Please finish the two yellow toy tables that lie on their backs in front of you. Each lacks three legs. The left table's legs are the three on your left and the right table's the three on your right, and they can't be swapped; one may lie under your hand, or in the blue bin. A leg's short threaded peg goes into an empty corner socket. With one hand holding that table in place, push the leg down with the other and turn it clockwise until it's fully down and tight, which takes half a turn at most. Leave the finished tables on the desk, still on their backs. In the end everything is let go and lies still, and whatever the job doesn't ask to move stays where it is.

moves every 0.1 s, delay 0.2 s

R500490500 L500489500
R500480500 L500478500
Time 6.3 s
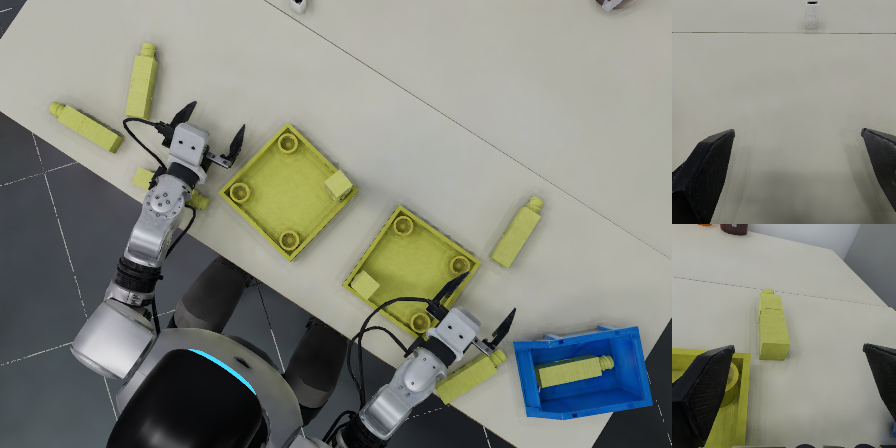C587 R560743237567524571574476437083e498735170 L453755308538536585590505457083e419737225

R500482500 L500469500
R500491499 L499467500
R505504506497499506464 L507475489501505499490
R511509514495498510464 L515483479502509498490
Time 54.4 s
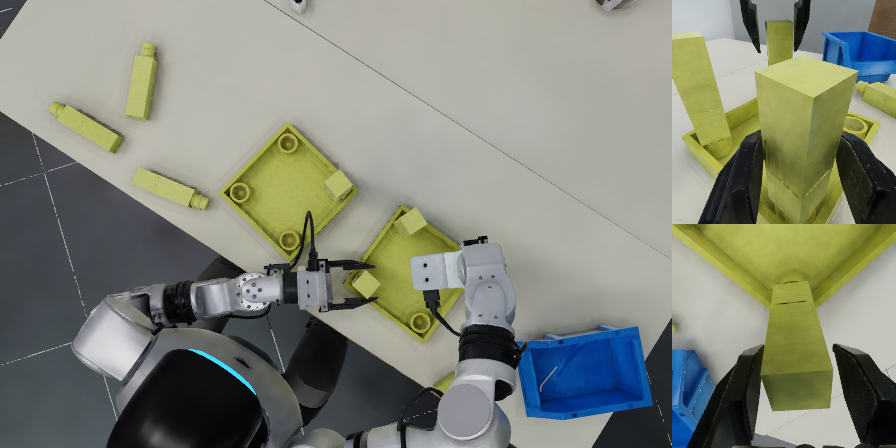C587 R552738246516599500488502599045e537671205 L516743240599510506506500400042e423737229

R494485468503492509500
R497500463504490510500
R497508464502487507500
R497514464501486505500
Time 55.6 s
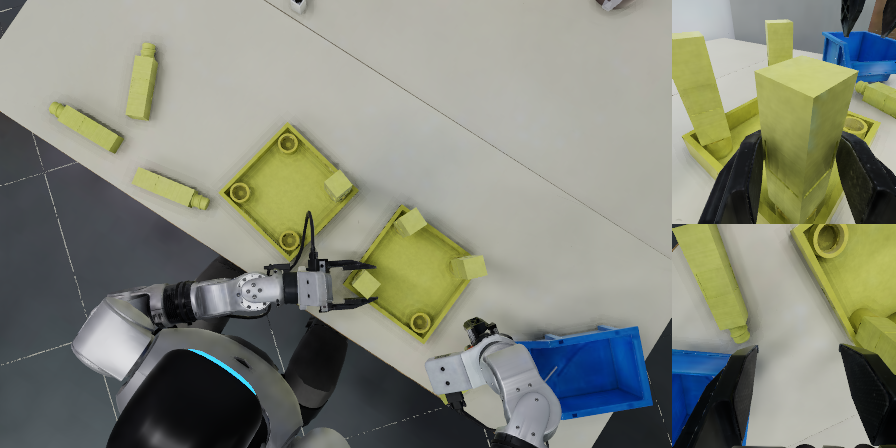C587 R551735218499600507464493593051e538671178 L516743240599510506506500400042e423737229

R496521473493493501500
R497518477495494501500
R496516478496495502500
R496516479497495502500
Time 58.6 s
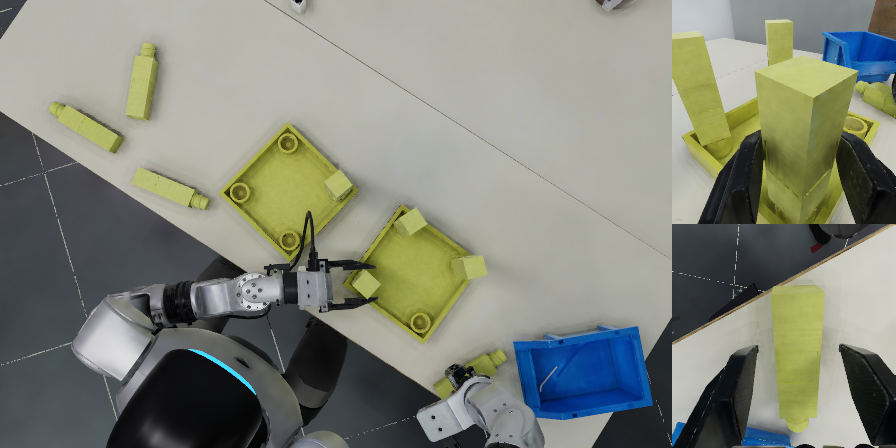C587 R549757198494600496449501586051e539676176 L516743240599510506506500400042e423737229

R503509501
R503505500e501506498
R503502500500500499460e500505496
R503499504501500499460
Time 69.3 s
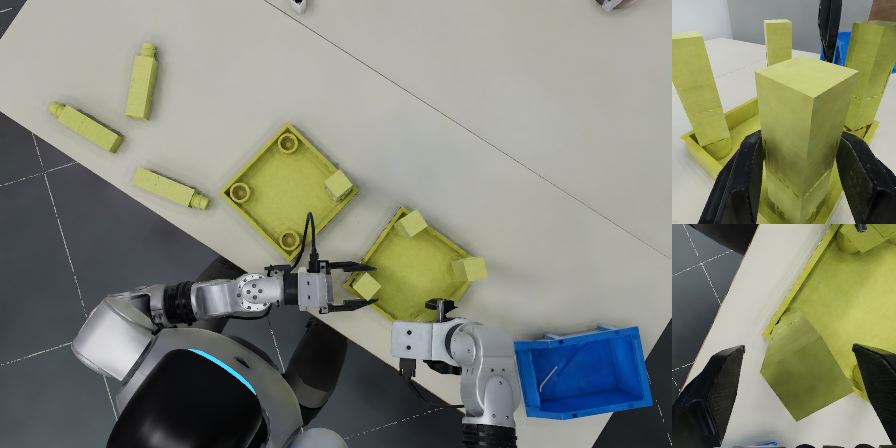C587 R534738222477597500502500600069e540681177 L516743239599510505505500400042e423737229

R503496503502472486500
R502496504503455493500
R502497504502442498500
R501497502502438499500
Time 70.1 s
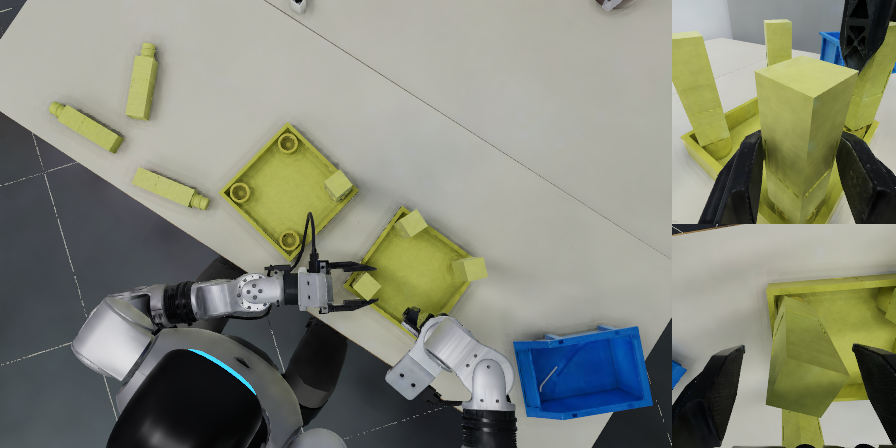C587 R534738222498600498417500556069e542683182 L516743239599510505505500400042e423737229

R503496501501461499500
R504497500500474498500
R505500497499479498500
R503503496498478499500
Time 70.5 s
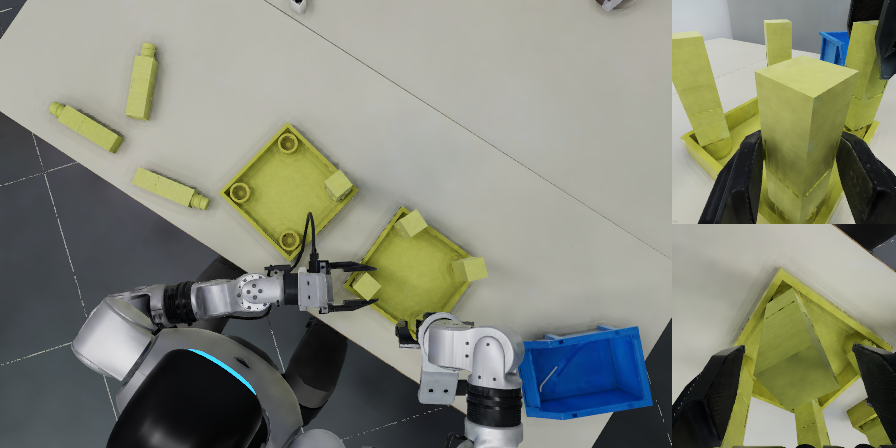C587 R534737223498600500400498501069e542684188 L516743239599510505505500400042e423737229

R505501499500475498500
R504500501500474498500
R505498504502474497500
R505497506503475497500
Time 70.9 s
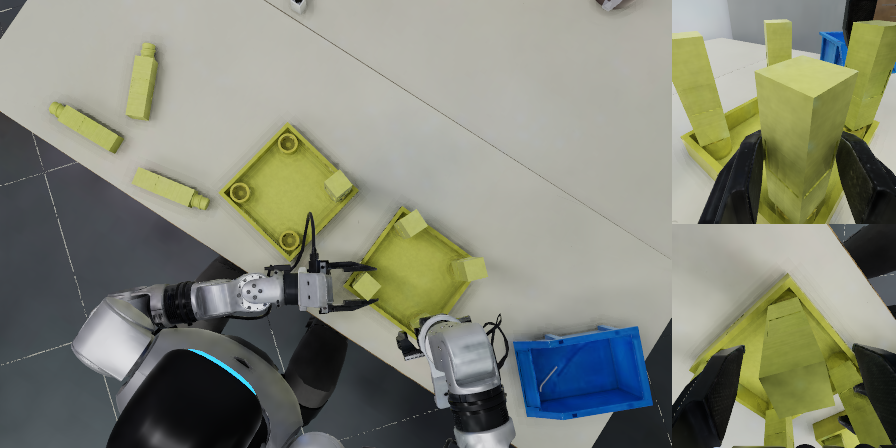C587 R534738221497600497404496473069e542679189 L516743239599510505505500400042e423737229

R503499504502483498500
R499504498499492501500
R498508494497499502500
hold
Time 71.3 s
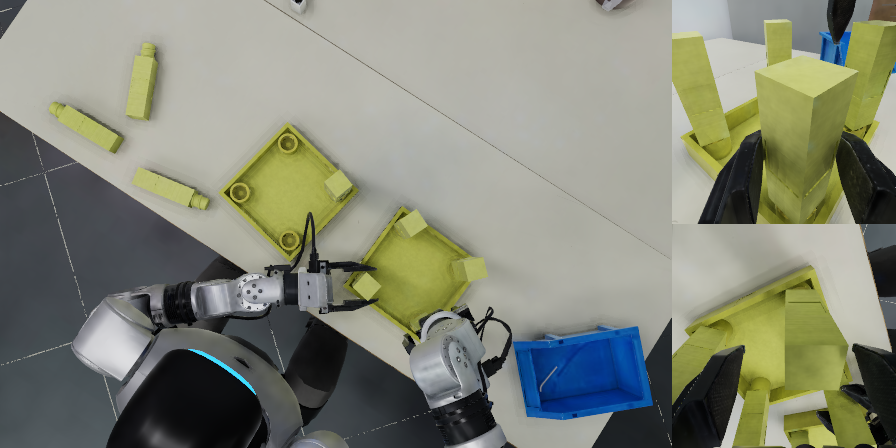C587 R535736223500600500413500450069e540673187 L516743239599510505505500400042e423737229

R500499503
R500498503
R500498503
R500499502
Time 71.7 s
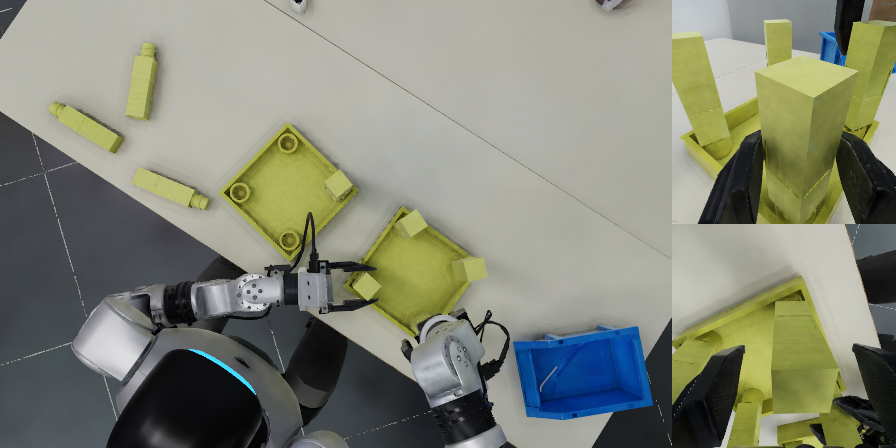C587 R535737221499600498413498450069e540673187 L516743239599510505505500400042e423737229

hold
hold
R498500502500500500471
R497501504500501500471
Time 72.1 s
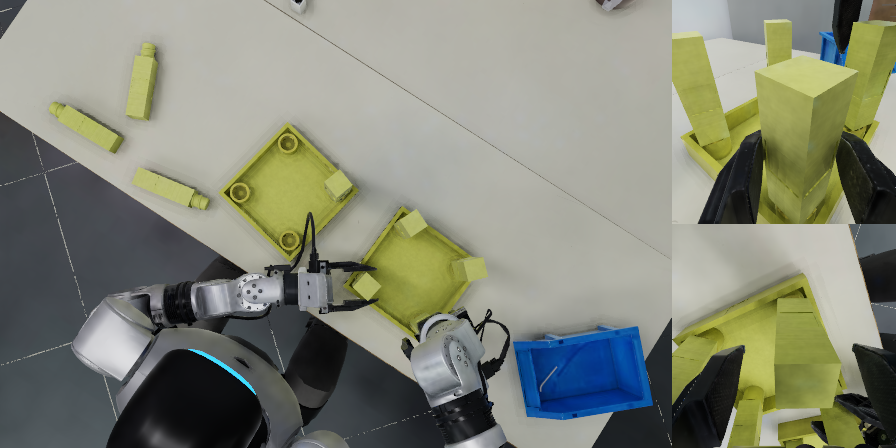C587 R535737222499600499414498450069e540673187 L516743239599510505505500400042e423737229

R497503504500501500460
R499502502500501500460
R501501501500501499470
R501501500500500499470
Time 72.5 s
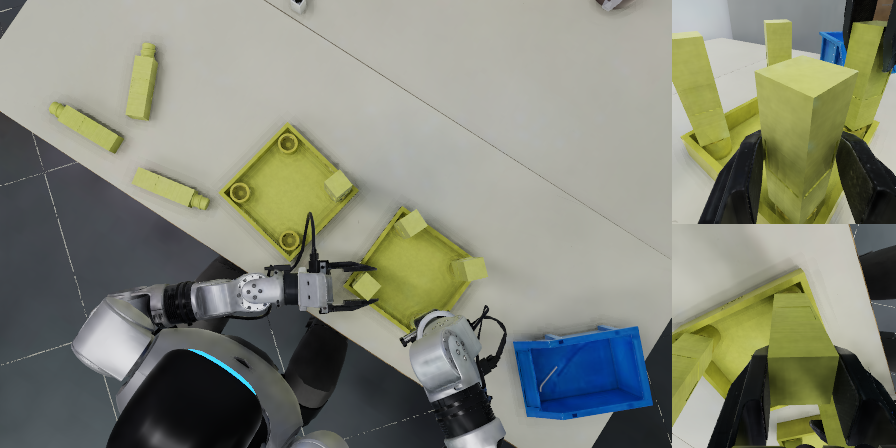C587 R534737223498600498413498450031e540673189 L516743239599510505505500400042e423737229

R501501500500500499470
R501506500
R501510500
R501510500e499497503
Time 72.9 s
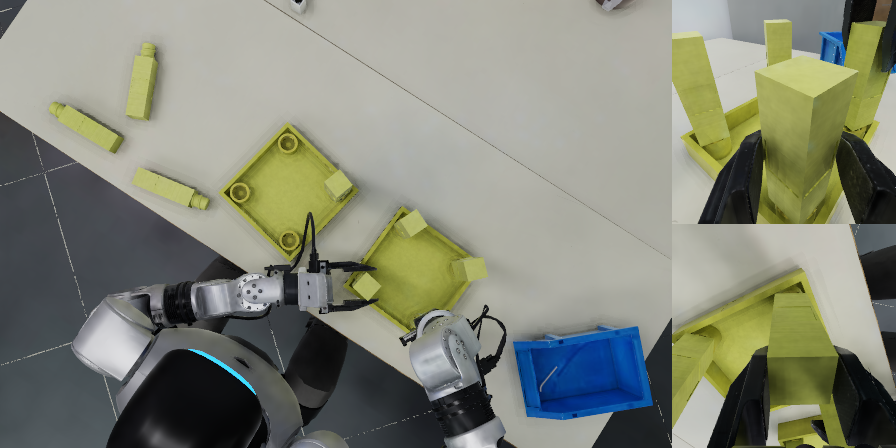C587 R534737223499600498413498450031e540673189 L516743239599510505505500400042e423737229

R501506500500507500490e499495504
R501505498500514500490
R501504498499519500490
R501503498499520500490
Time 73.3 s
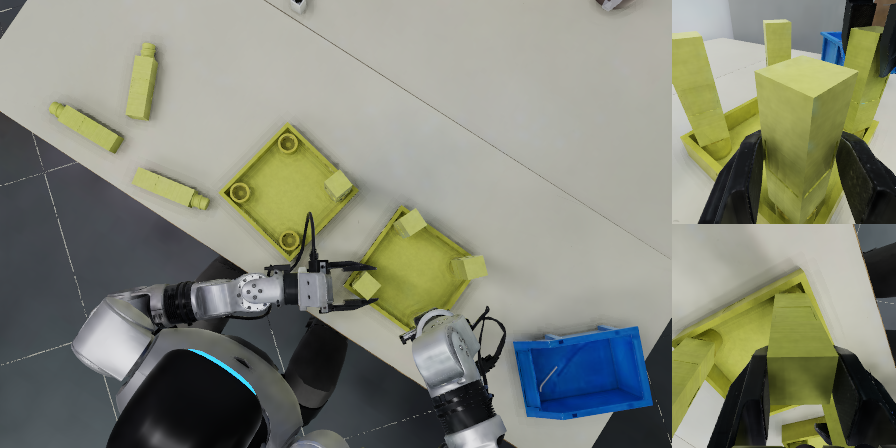C587 R534739223499600499411499455031e540672190 L516743239599510505505500400042e423737229

R500502497499520500490
R500502498499520501490
R500501498499521501490
R499502498499523501490
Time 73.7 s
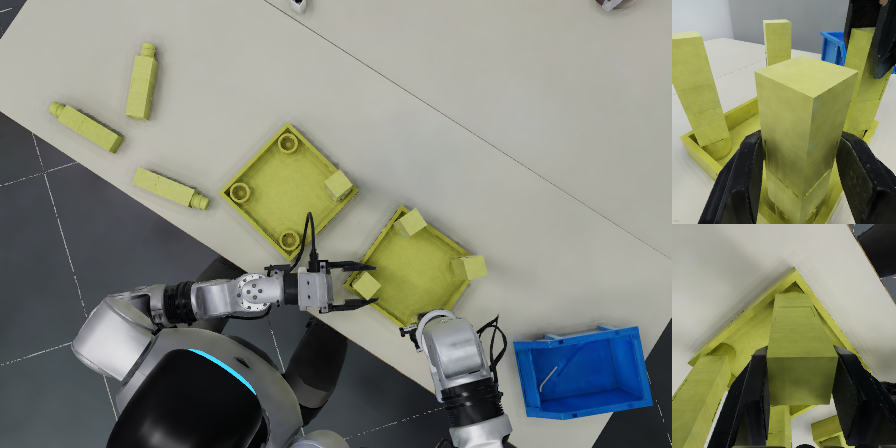C587 R534739223500600499403500476031e540673191 L516743239599510505505500400042e423737229

R500503498499525501490
R500504498499527501490
R499504498499529501490
R499504498499532501490
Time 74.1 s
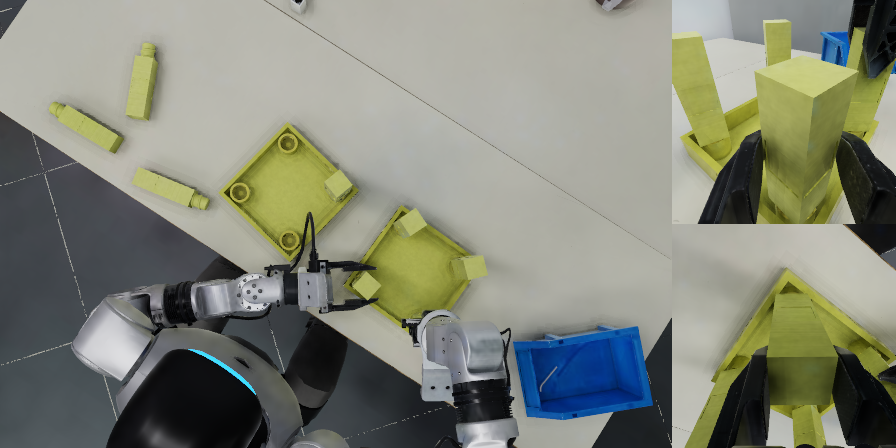C587 R534739223500600499400500502031e540672190 L516743239599510505505500400042e423737229

R499506498499534501490
R499506498499535501490
R498503498499535501490
R498503498499535501490
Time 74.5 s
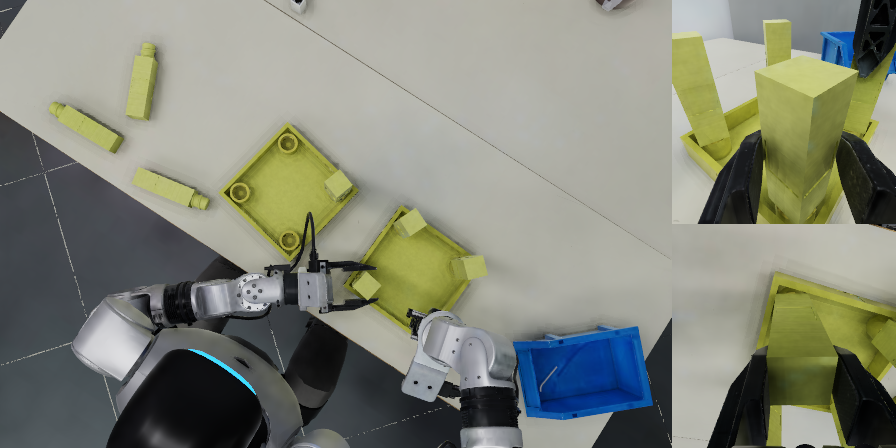C587 R534739223500600499407500537031e540671188 L516743239599510505505500400042e423737229

R498502498499535502490
R497503498499534502490
R497503498499534502490
R500500500500500500490
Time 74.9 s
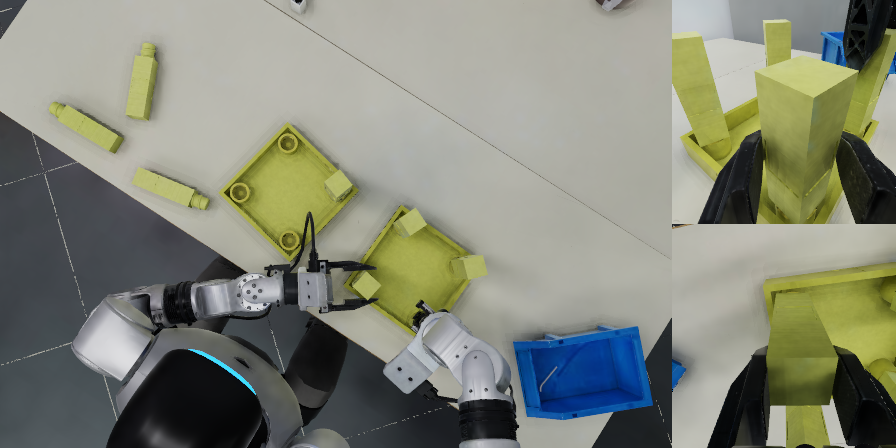C587 R534739223500600499429501570031e540671185 L516743240599510506506500400042e423737229

R500500500500500500490 L501500497
L501500496
R500500501500504500470 L501500496
R501500501500503500470 L501500496
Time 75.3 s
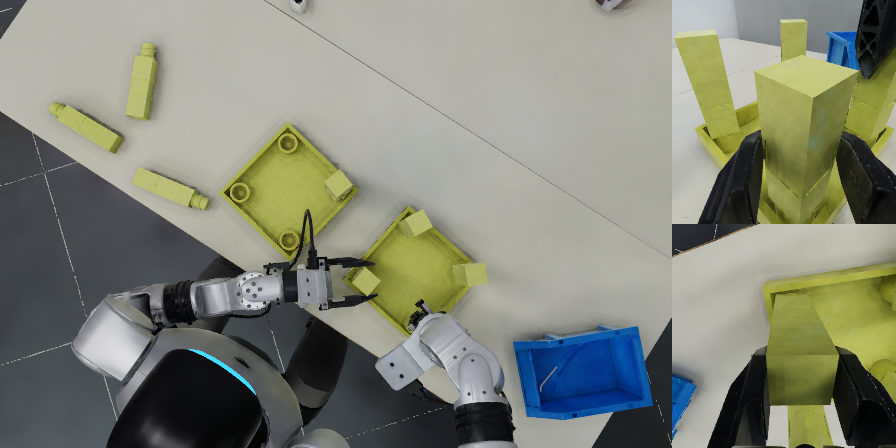C587 R533739223499600498435500576031e540671184 L516743241599510507507500400042e423737229

R501500501501503500470 L500500497
R503500502501501500490 L501500496500505500490
R505499502501499500490 L501500496500508500490
R507499503500496500490 L501500495500511500490
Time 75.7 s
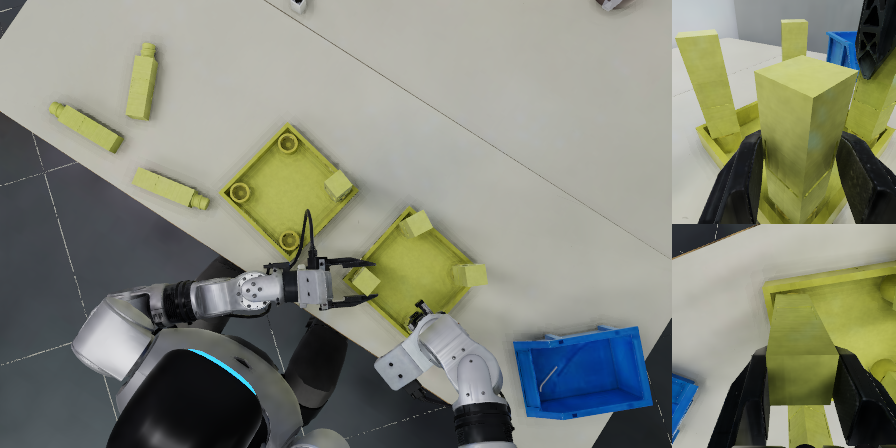C587 R533739222499600498436501577031e539671184 L516743241599510507507500400042e423737229

R508499503500495499490 L500499495499512499490
R506499503501497499514 L499500497499508499514
R504499503501499499512 L499499498499504499512
R503499502501500499509 L500499499500501500509
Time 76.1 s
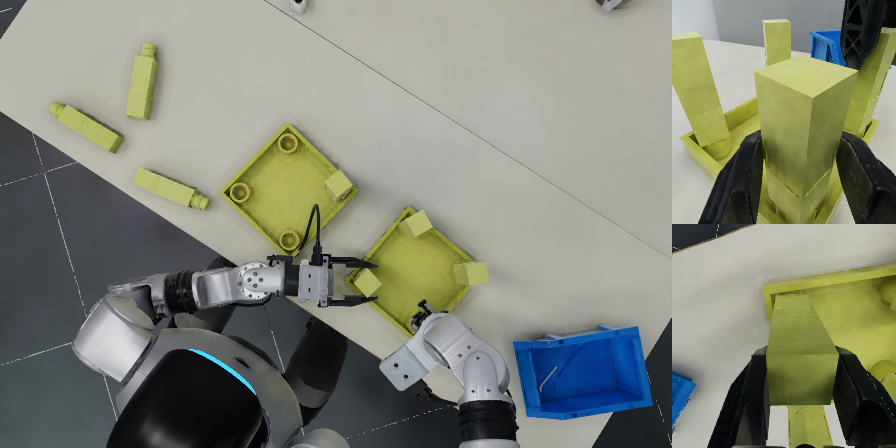C587 R534739223498600497433500574032e540671185 L517743239599510496496500400042e424737233

L502492504500499497500
L502491504501499497500
L502490504501498496500
R499484501500498500509 L489490505501498497509
